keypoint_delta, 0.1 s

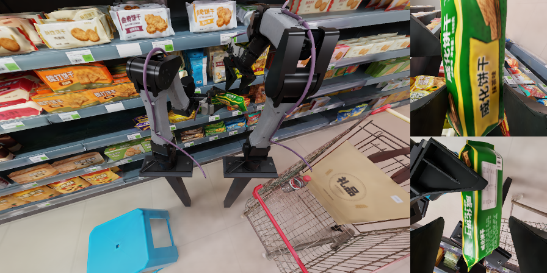R 124 335 530, -44 88 16, 84 34 43, 79. L 95 403 538, 100 0 -10, -3 93 -36, 62. Camera 441, -1 79 61, 100 1 0

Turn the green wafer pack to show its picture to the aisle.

R502500503496498498504501501 L496521501502499527499515530
